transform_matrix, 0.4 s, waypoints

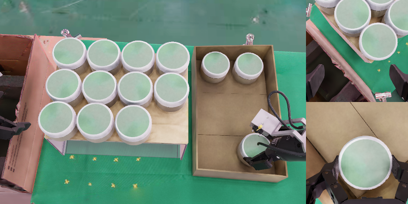R 489 -251 52, 20 28 -94, 79 -61 -1, 83. L 487 336 298, 33 -32 -89, -69 -72 0, 96. Camera 235 28 969, 39 1 -92, 4 -100 0
right matrix: 0.573 0.794 0.204 0.489 0.744 -0.608 0.276 -0.251 0.343 -0.006 -0.939 0.052; gripper: 0.083
left matrix: 0.643 -0.689 0.334 0.487 -0.610 -0.725 -0.320 0.336 0.463 0.002 -0.886 0.298; gripper: 0.096

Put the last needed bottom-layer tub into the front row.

right matrix: 0.572 0.794 0.203 0.489 0.745 -0.607 0.276 -0.247 0.343 -0.006 -0.939 0.080; gripper: 0.070
left matrix: 0.643 -0.690 0.334 0.487 -0.611 -0.724 -0.319 0.336 0.462 0.001 -0.887 0.298
